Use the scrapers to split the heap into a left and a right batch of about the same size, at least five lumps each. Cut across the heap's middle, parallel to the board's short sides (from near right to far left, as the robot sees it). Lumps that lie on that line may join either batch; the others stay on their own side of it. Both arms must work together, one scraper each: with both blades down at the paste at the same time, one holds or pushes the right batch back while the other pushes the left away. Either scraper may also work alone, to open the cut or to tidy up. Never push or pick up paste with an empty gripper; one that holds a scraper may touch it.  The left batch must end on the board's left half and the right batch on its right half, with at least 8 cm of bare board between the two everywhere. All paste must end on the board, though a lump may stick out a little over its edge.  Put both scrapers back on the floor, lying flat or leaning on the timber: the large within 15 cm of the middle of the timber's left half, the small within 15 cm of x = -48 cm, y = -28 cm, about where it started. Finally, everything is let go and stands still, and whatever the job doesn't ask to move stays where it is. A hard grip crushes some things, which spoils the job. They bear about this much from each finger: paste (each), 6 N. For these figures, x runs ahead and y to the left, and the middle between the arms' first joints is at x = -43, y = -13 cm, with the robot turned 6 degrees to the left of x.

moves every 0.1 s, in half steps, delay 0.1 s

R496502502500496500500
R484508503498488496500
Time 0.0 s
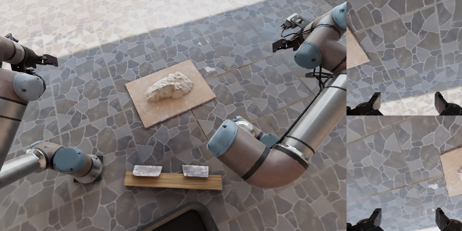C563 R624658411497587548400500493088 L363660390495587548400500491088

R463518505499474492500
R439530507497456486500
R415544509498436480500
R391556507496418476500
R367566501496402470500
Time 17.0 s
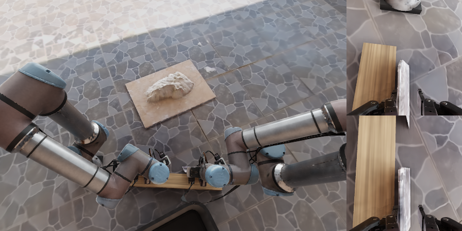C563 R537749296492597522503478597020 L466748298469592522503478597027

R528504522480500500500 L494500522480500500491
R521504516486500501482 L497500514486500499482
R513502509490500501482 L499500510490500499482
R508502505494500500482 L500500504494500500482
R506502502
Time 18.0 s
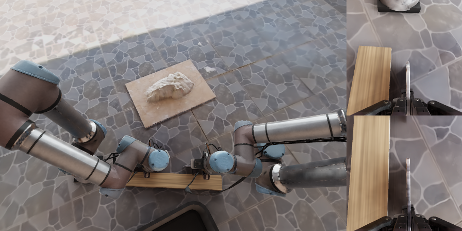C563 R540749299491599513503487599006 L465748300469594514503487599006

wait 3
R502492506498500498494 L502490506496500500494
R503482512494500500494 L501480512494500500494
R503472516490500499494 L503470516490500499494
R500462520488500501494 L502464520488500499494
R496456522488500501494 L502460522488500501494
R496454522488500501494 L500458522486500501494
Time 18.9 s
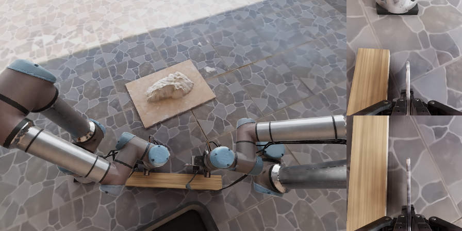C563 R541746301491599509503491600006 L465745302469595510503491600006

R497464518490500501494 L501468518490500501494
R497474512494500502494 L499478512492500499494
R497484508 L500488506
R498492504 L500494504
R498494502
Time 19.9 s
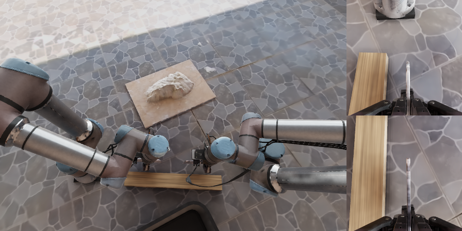C563 R540741303490599505503495600006 L465741305469595505503496600006

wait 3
L504500500502496500494
L518498503502484498494
L539496511502468496494
L566492521502448494494
L595490536501426492494
L620488556501406490494
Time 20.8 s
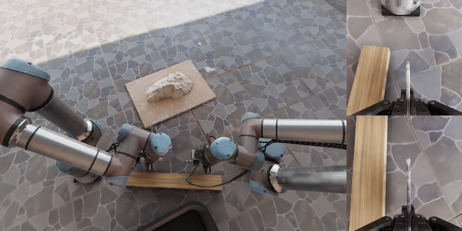C563 R540741303490599505503495600006 L471740306470595502488495599006

L642488578501388490494
L658488605501372490494
L668492634501362490494
L671496663501354492494
L667500690498350494494
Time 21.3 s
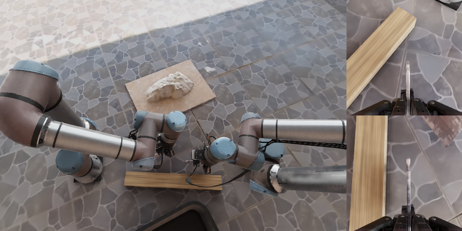C563 R540741303491599505503495600006 L493738320480597486432496573006

L655506713496348496494
L614506672496384496494
L599510685494388498494
L585512692492392497494
L575516707490390497494
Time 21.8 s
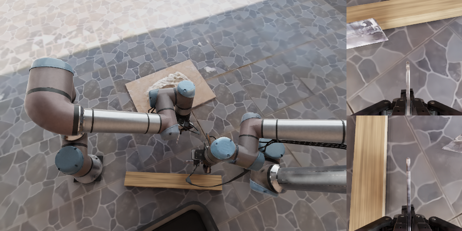C563 R540741303491599505503495600006 L513739348496597476401499514006

L563518710490392497494
L548518699490402499494
L534516669490418499494
L522512628492440499494
L511510583494462500494
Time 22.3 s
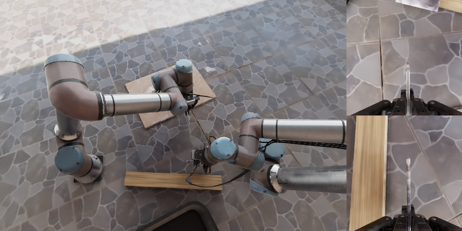C563 R540741303491599505503495600006 L521741376510596472407499464006

L506506549496478500494
L502504526498488500494
L501502512
L500502506
hold
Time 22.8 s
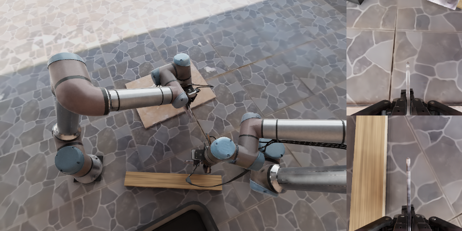C563 R540741303491599505503495600006 L522742382513595472410499456006

hold
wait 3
R501500512498508500494
R501500542498532500494
R503502583496564500494
R512502627494600502494
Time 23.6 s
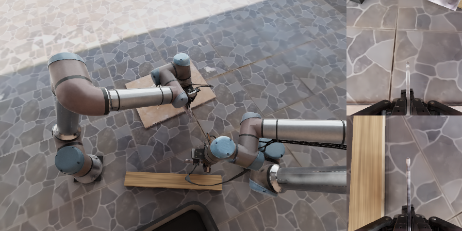C563 R540741306491599505510496599006 L522742382513595472411499455006

R525504663494628502494
R539504680492646503494
R551504681494650503494
R557504661494638503494
R552504625496610504494
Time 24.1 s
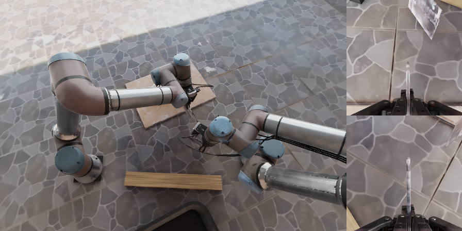C563 R544742331494600507571499570006 L522742382513595472411499455006

R537504581498574502494
R524502548498544502494
R514502523498522500494
R507502511500510500494
R504502504
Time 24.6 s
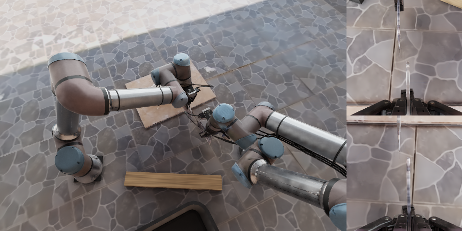C563 R549742341496600508589501545006 L522742382513595472411499455006

hold
hold
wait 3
R495498510 L495500512
R488498521 L490500521
R483500531 L483500531
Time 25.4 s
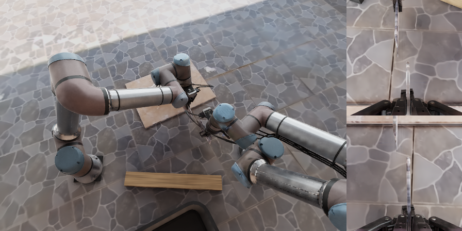C563 R549742341496600508590500544006 L522742382513595472411499455006

R479498540 L481500541500498498494
R479498540502500502494 L481502541
R479498538 L478502542
R479498536 L480500545
R483500531 L481500541
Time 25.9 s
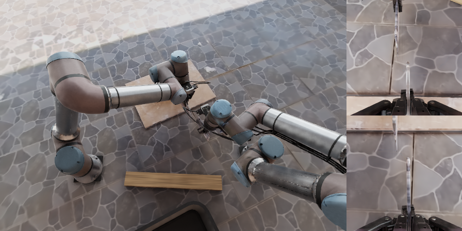C563 R546742347495600508590501544006 L519742388514595472411500455006

R483500531 L481500541
R483500531 L480502543
R486500527 L483502539
R488498521 L490504527
R491498513 L495504516
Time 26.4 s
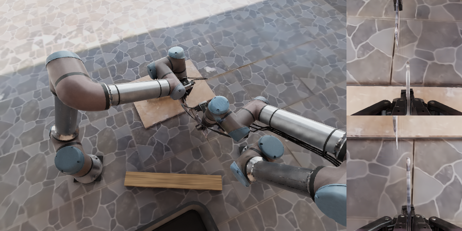C563 R544742351495599509590501544006 L516741394514595472411500455006

R495498508 L509504513
R496498504 L521504512
R498498504 L527502512
L535502515
L541500515
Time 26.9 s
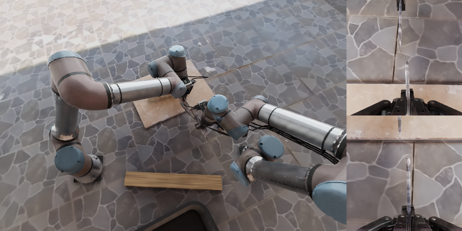C563 R544742352495599509590501544006 L518742395514595472411500455006

L537500513
L539500513
L541500513
L539500513
R496502506 L519500514
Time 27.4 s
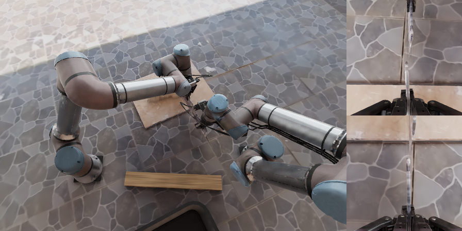C563 R543742352495599509590501544006 L524741397514595472411500455006

R493502513 L499500514
R491502517 L485500513
R488500523 L473500516
R488500527 L464500517
R488500525 L465498515
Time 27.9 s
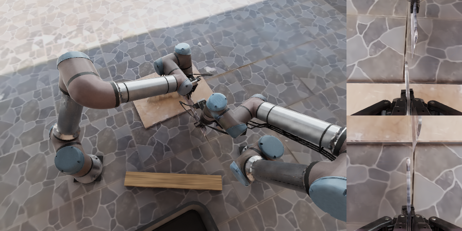C563 R542742354495600509590501544006 L523742399514595472411500455006

R488500527 L462498517
R486500527 L460500517
R488500525 L463500515
R486500527 L460500517
R486502527 L459500517
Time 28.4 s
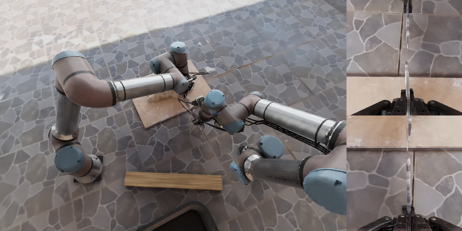C563 R540742358495600509590501544006 L518742401514595472411500455006

R488502525 L463500515502502500494
R488502527 L460498517
R486500529 L459498517
R488500525 L460500517
R486500529 L470500524
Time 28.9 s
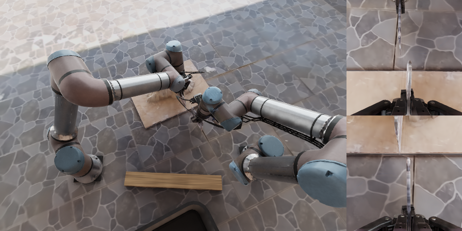C563 R538743362495600509590501544006 L512741403514595472410500456007

R485500531 L477500532
R486502529 L485500535
R483502533 L489498541
R483502533 L492500546
R483502531 L495500542
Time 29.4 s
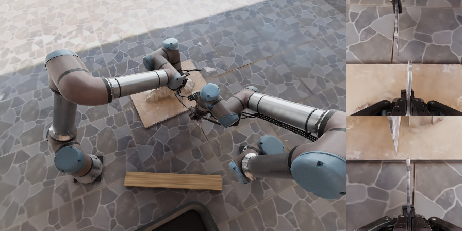C563 R536743367495600509590501544006 L509741408514595473410500455007

R488500523 L507500537
R493500515 L519500532
R495500510 L520500522
R498500504 L528500520
L533500519
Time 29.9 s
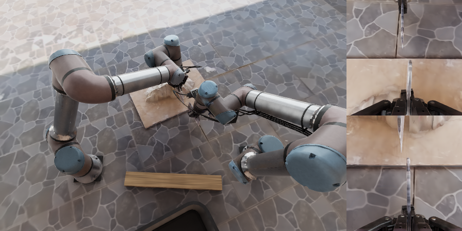C563 R535743370495600509590501544006 L511741413513595473410500455006

L527500514
L531500515
L535500515
L529500512
R495500510 L514500519
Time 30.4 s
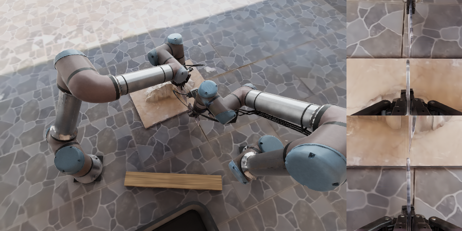C563 R535743370495599509590501544006 L515740415513595473410500455006

R490500519 L500500524
R488500527 L490502529
R485500533 L479502536
R483502537 L475502538
R483502537 L473502538
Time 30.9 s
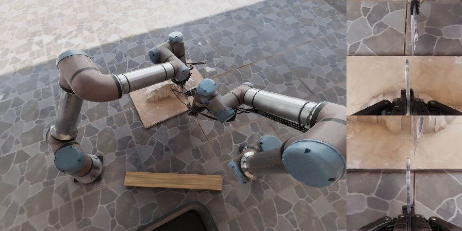C563 R533743373495599509590501544006 L515740418514595473410500455006

R481502539 L471502538
R481502541 L471502538
R483500539 L471502538
R483500539 L471502538
R481500539 L471502540
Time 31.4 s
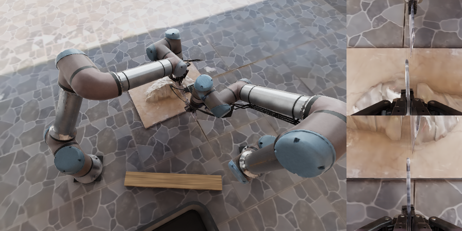C563 R530743379495599509590501544006 L510740424514595473410500455006

R483502539 L473502538
R481502539 L471502538
R481502539 L471502538
R483502539 L471502538
R486500529 L489504531
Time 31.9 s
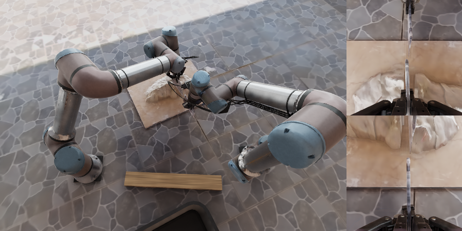C563 R527743384495599509590501544006 L506740429514595473410500455006

R490500519 L508504527
R495500512 L514504519
R498500506 L525502516
L533502515
L529502510
